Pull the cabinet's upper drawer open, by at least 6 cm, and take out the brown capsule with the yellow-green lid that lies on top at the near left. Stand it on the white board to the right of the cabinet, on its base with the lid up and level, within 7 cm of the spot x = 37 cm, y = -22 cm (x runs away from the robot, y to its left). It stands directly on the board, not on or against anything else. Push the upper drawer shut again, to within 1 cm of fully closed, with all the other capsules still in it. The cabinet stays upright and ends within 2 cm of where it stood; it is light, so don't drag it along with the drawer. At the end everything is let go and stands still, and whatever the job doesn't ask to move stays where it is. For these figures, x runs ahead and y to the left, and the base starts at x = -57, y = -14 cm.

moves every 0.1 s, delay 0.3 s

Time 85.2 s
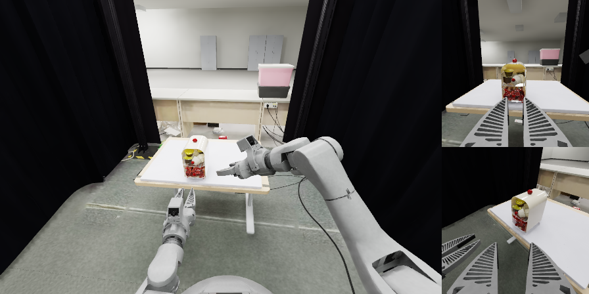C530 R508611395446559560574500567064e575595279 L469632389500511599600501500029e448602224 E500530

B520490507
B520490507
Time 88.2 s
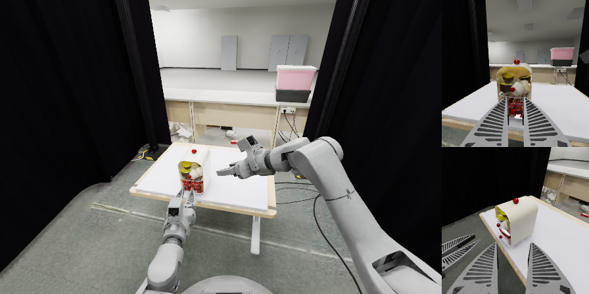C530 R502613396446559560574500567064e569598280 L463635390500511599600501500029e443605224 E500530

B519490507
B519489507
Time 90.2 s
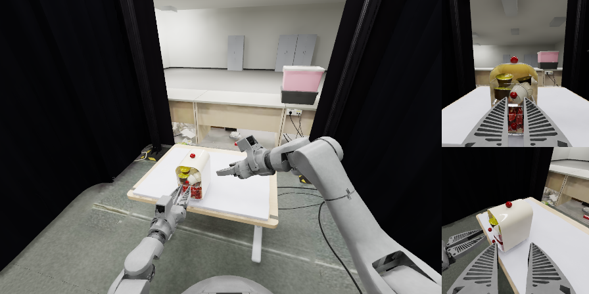C529 R506612400447559561575500566064e571596283 L463637404521506598598501479029e432603242 E500530

L502497509
L502499504
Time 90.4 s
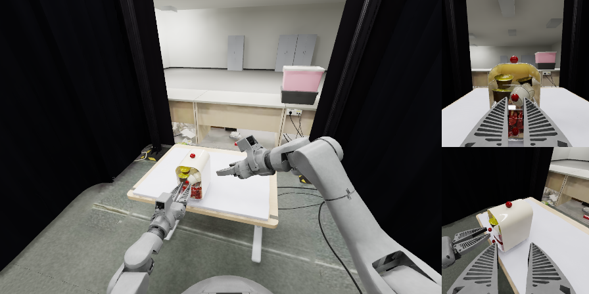C529 R506612400447559561575500566064e571596283 L463638408523505597597502477029e431603247 E500530

L502498502
L502498501
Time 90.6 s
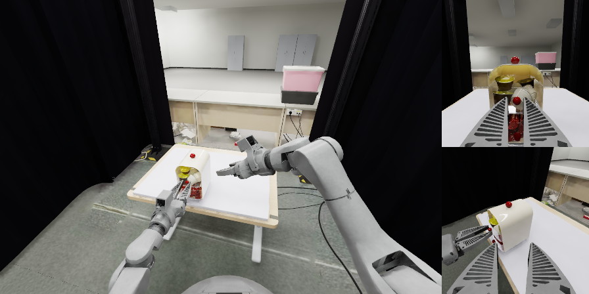C529 R506612400447559561575500566064e571596283 L463637410523505597597502477029e431603249 E500530

L502498501
hold
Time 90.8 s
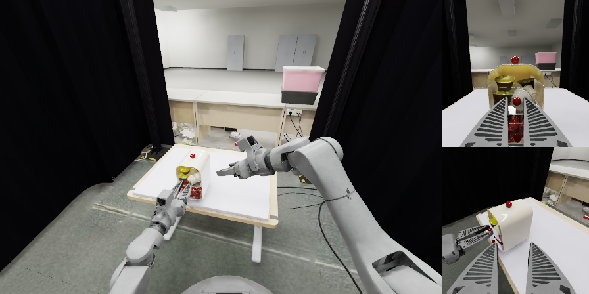C529 R506612400447559561575500566064e571596283 L463637410523505597597502477029e431603249 E500530

hold
L501499500500500500495
L501499500500500500495
L500500500500500500495
L500501500500500500495
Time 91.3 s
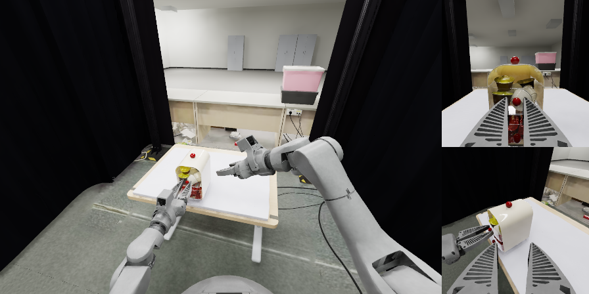C529 R506612400447559561575500566064e571596283 L463637411523505597597502477028e431603249 E500530

L500501500500500500495
L499501500500500500495
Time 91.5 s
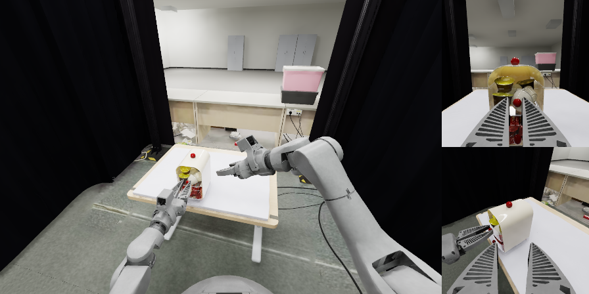C529 R506612400447559561575500566064e571596283 L463636411523505597597502477024e431603249 E500530

L499500500500500500495
L499500500500500500495
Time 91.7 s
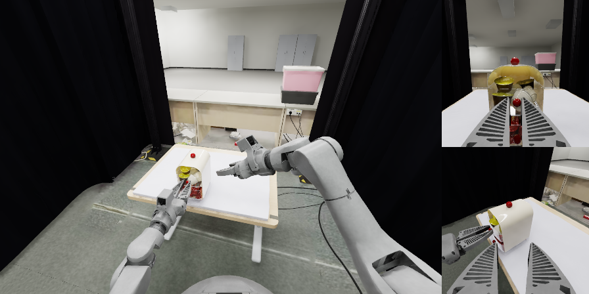C529 R506612400447559561575500566064e571596283 L463637411523505597597501476021e431603250 E500530

L499500500500499500495
L499500500500499500495
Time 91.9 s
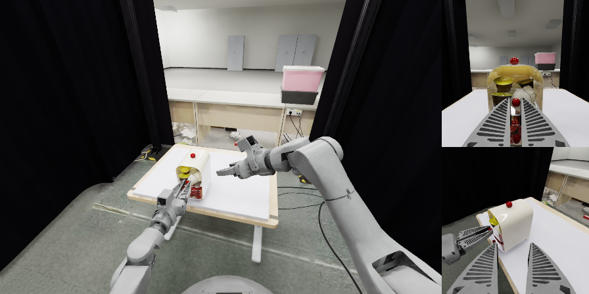C529 R506612400447559561575500566064e571596283 L464637411524505597597501476018e431603250 E500530

L499500500500500500495
R492501499500499498500 L498500495500500500507
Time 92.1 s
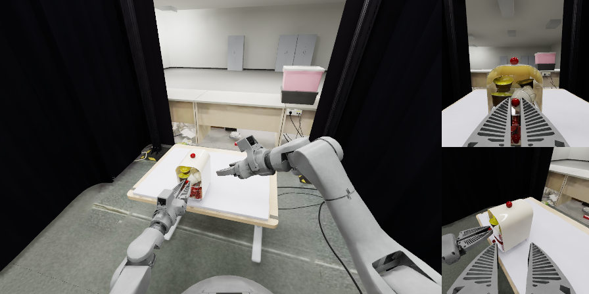C529 R506612400447559561575500566064e571596283 L464637411524505597597501476016e431603250 E500530

R485502498500499497500 L498500490
R473502499500498495500 L496500482
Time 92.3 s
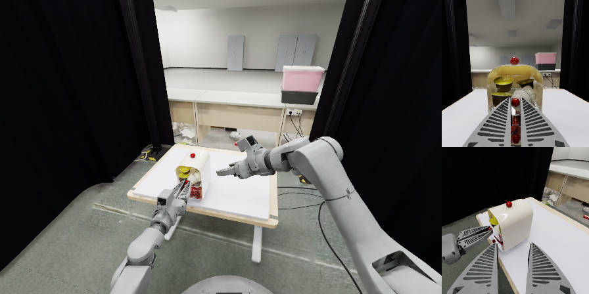C529 R506612400447559561575500566064e571596283 L463637411523505597597501477016e431603249 E500530

R464504498499497494500 L494500476
R451504497499496492500 L493500470
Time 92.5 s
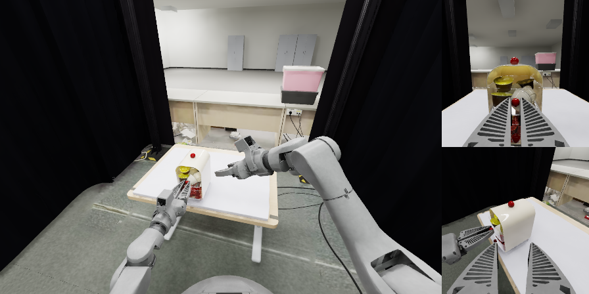C529 R503612399447560560574499567064e570596283 L463637410523505597597501477016e431603248 E500530

R451504501500497489500e495469545 L492500467
R446502502500497488500e478467543 L493501468
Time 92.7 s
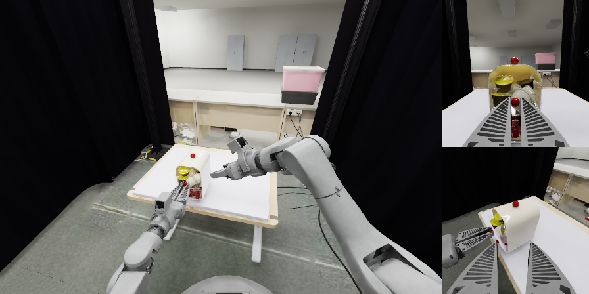C529 R499613399447561559573497568064e568596285 L463637407523505597597502477016e431603246 E500530

R444496506501496489500 L493501469
R449494504502496492500 L494501474
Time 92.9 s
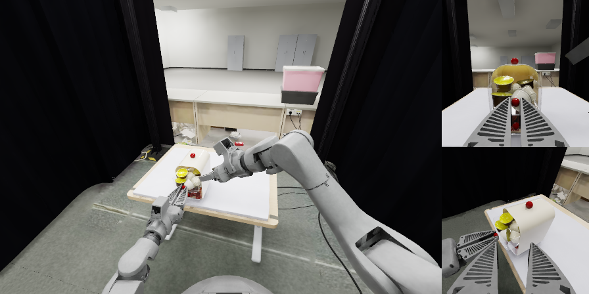C529 R488615397447564556570496571064e569592290 L461637402523505597597502477016e430603241 E500530

R456496499501496494500 L496501479
R471499498500498496500 L497500486
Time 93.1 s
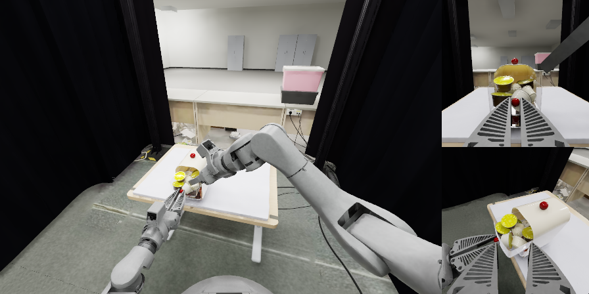C529 R475619396453570553567489574064e564585300 L459637394523505597597501477016e429601234 E500530

R482498501500499497500 L498500490
R492499501e499489509 L499500495
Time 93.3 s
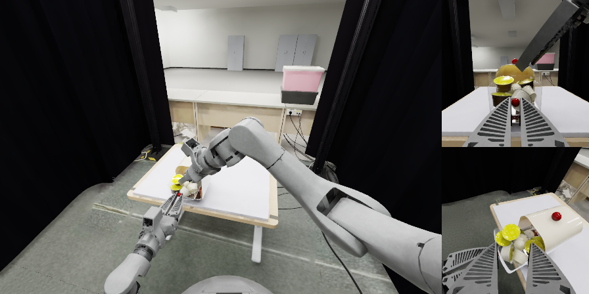C529 R465618396455572552564485576064e556580304 L458637390523505597597501477016e428600230 E500530

R498498501e505493507 L500500497
R503496506
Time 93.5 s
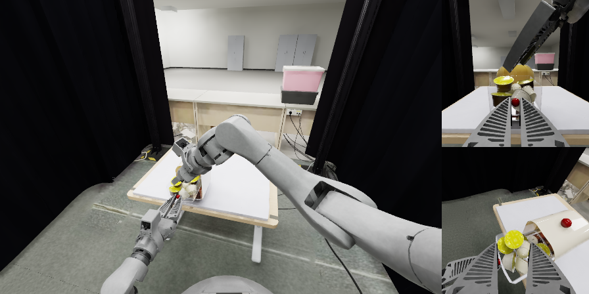C529 R459618396456573551563484576064e552577306 L458637387523505597597501477016e428600228 E500530

R501498502
hold
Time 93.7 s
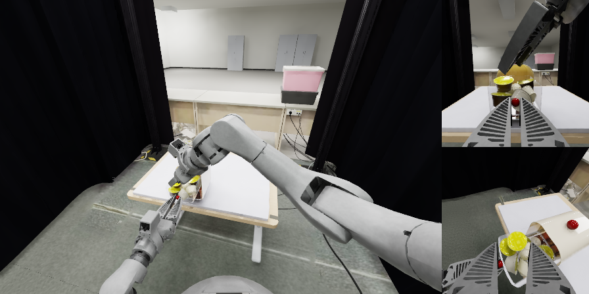C529 R458619395456574551562484577064e551576307 L457637387523505597597501477016e428600227 E500530

hold
hold
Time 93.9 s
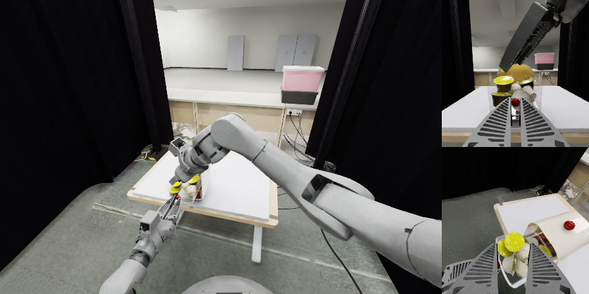C529 R458618396457574551562483577064e552575308 L457637387523505597597501477016e428600227 E500530

hold
R497505505502500499500
R493512509503500498500
R490518513504500497500
R488519514504500497500
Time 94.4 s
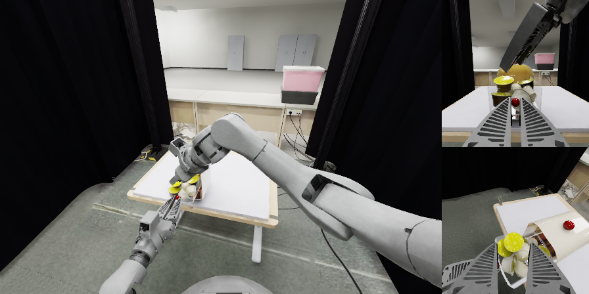C529 R458619396457574552562483576064e551575308 L457637386523505597597501477016e428600227 E500530

R490515512e498491506
R492511509e500490507
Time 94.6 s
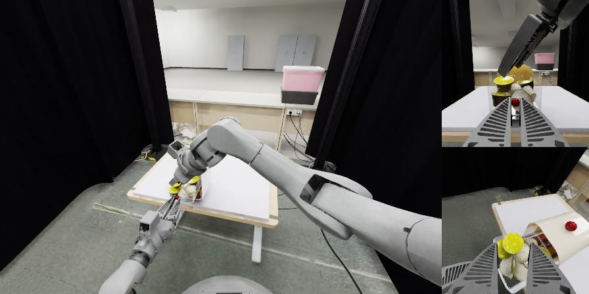C529 R457621397458574553562481576064e551575308 L457637386523505597597501477016e428600227 E500530

R498504511
R499504506
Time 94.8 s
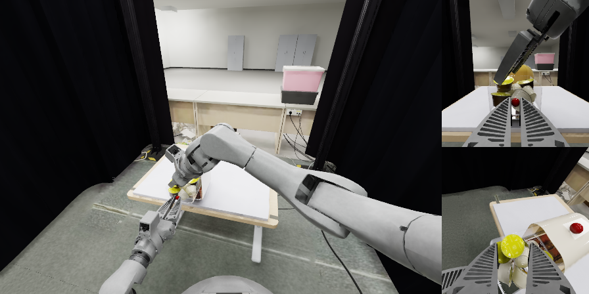C529 R454626400460573555561477576064e550574308 L457637386523505597597501477016e428600227 E500530

R497503501
R498501500
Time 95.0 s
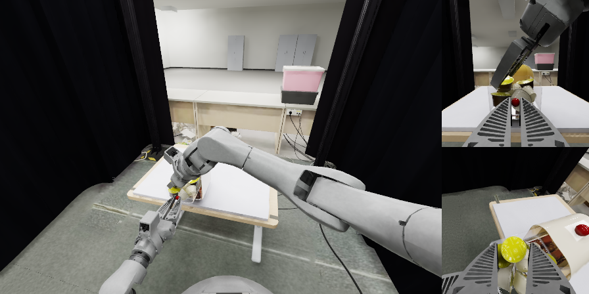C529 R453628402460573555561476575064e550573309 L457637386523505597597501477016e428600227 E500530

hold
hold
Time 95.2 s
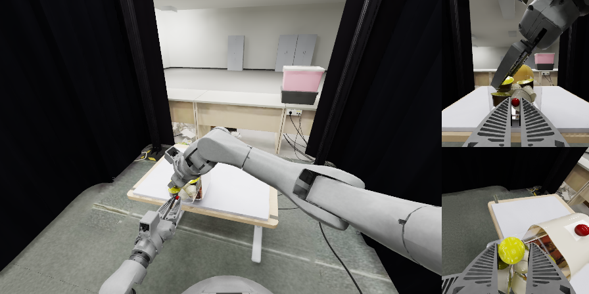C529 R453629403460573555562477575064e550572309 L457637386523505597597501477016e428600227 E500530

hold
R499500500500500500495
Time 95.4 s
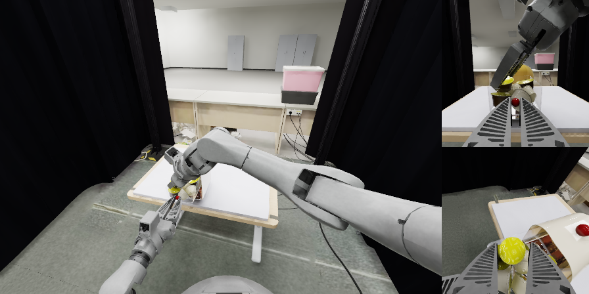C529 R453629403460573555562477575064e550572309 L457637386523505597597501477016e428600227 E500530

R499500500500500500495
R500500500500500500493
R500500500500500500493
R500500500500500500493
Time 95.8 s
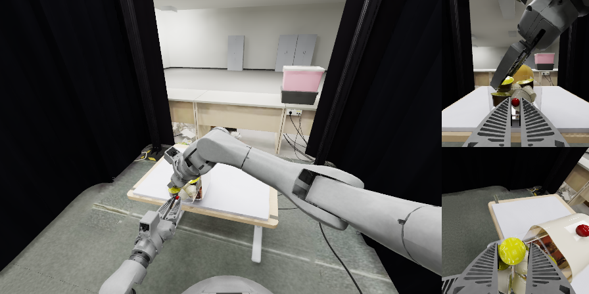C529 R453629403460573555561477575061e550572309 L457637386523505597597501477016e428600227 E500530

R500500500500500500493
R500500500500500500495
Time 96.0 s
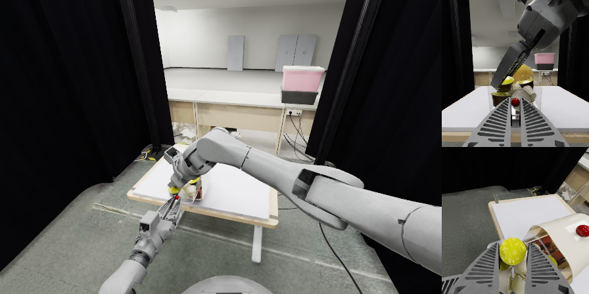C529 R453629403460573555561477575056e549572309 L457637386523505597597501477016e428600227 E500530

R500500500500500500495
R501489499500500500507
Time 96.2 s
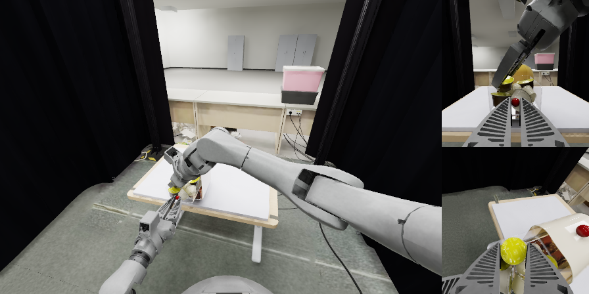C529 R453629403460573555561477575053e549572309 L457637386523505597597501477016e428600227 E500530

R501478499
R512465497500502500500
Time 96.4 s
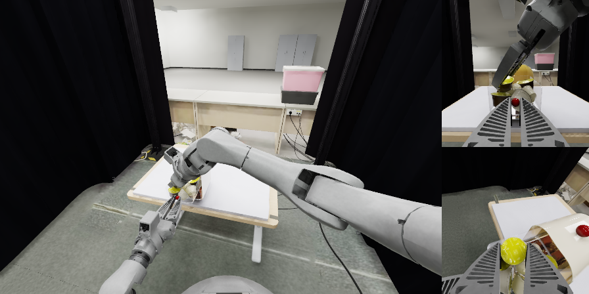C529 R453629403460573555561477575052e549572309 L457637386523505597597501477016e428600227 E500530

R521458494499502500500
R544476491498505501500e527505503
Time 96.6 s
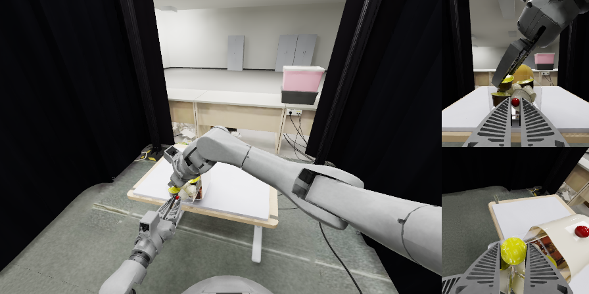C529 R453627403460573555561477575052e549572310 L457637386523505597597501477016e428600227 E500530

R563495490497507501500e540516495
R576506494496509501500 L501500505
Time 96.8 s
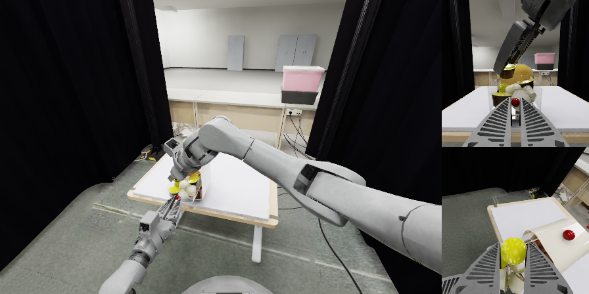C529 R455618402460573556563477574052e550571311 L457637386523505597597501477016e428600227 E500530

R574508493496509501500 L502500510
R572515500496509501500 L504500519
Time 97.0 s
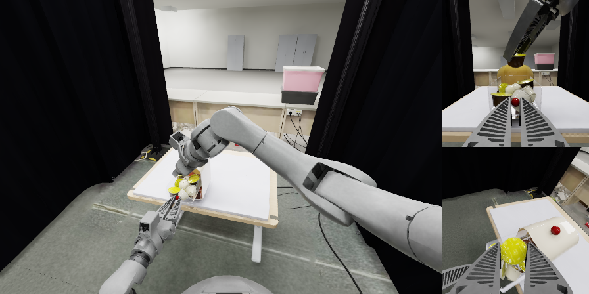C529 R464613400461573556566479572052e555572311 L457637386523505597597501477016e428600227 E500530

R572518510496510502500 L505500526
R565524522495511502500e547495494 L506500531
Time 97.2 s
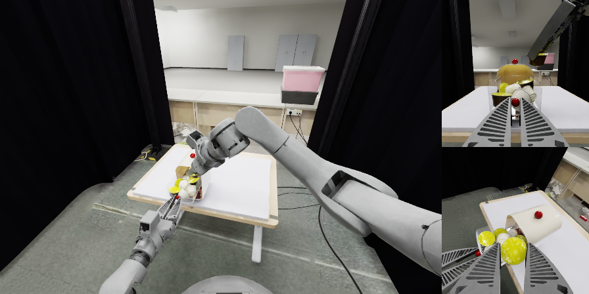C529 R475612400463573557569481570052e561575310 L457637387523505597597501477016e428600227 E500530

R558529531495511503500e542488499 L507500533
R557526543497511503500 L506500533
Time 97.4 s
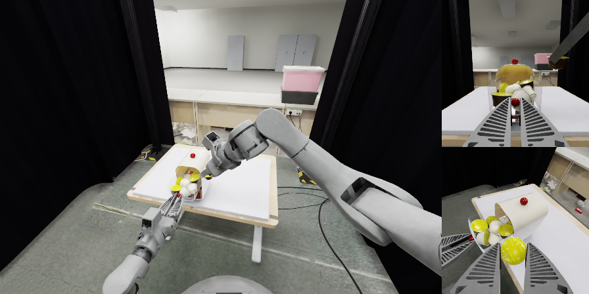C529 R492615400466574558575484565052e572577307 L458637391523504597597501477016e428601231 E500530

R554527545497511502500 L506500532
R550529543496511502500 L504500526
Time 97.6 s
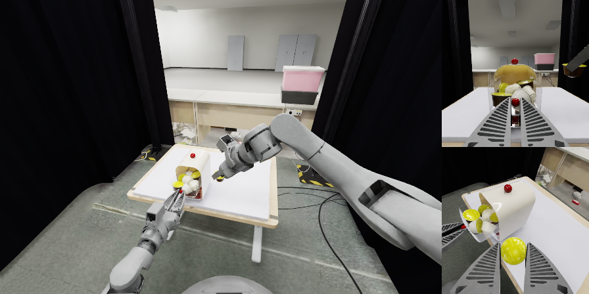C529 R503621404468576557579488560052e581577305 L460637397524504597597501476016e429602236 E500530

R549528544496511502500 L503500522
R549528544497511503500 L502501515
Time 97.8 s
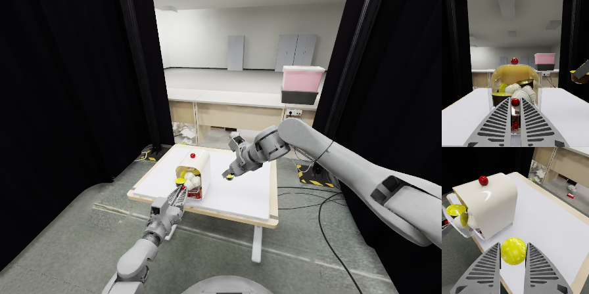C529 R511625410470576557583491556052e585575305 L461637401524504597597501476016e430603241 E500530

R547527544497510503500 L501501510
R539533533497508502500 L499501505500499500514
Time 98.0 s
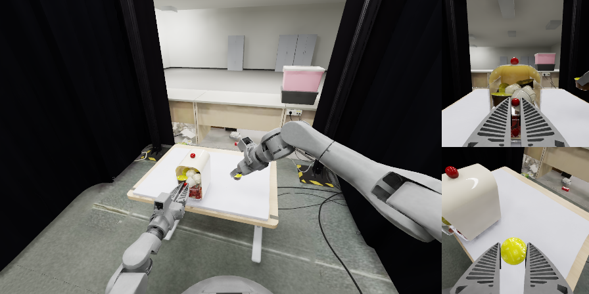C529 R524633420474578557587494548052e586573307 L463637407524504597597501476016e431603246 E500530

R530535525499506502500 L499501503500499500514
R517536513 L499500501500500501509
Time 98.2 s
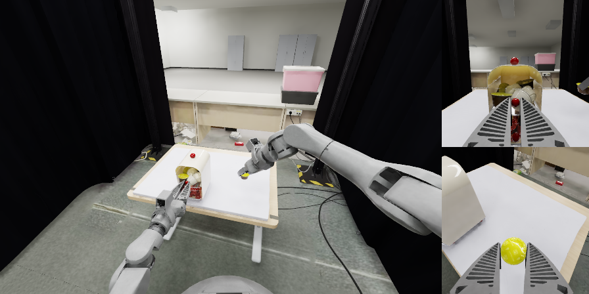C529 R534639429477579557591497542052e585571309 L463637410524504597597501476016e431603249 E500530

R511534505
R505525501 L498500494
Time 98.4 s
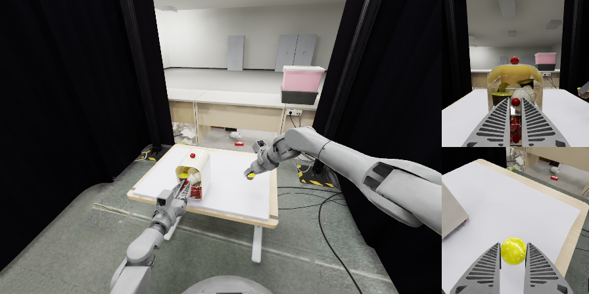C529 R541646435479580556593499537052e583569311 L463637411523504597597501476024e431603250 E500530

R504519499 L497501487
R501510499 L493502473
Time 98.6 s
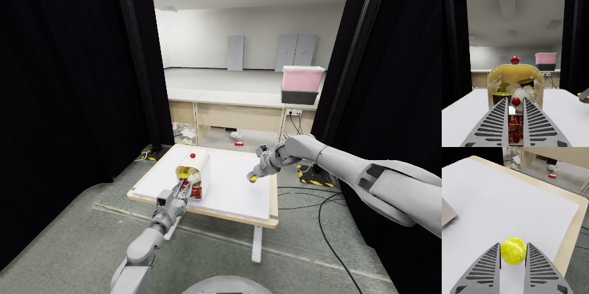C529 R545653437479580557593499536052e581570311 L463637411523504597597501477028e431603250 E500530

R500505499 L489502462
R499502499 L490503461
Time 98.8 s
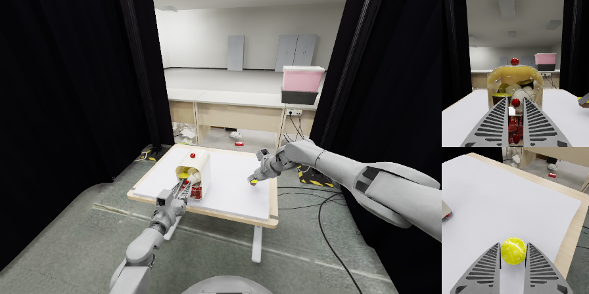C529 R546658437479579557593499536052e579571311 L463636410524504597597501476028e431603248 E500530

R499502499 L491503464
L494502473
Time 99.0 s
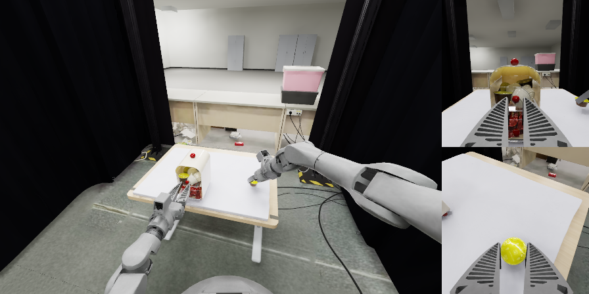C529 R546659437479579557594499535052e579571311 L462636406524504597597502476028e430603245 E500530

L495502481
L497501490
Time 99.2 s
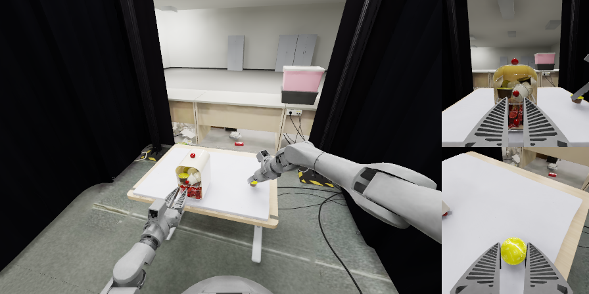C529 R546659437479579557594499535052e578571311 L460637398524504597597502476028e429602238 E500530

L498500496
hold
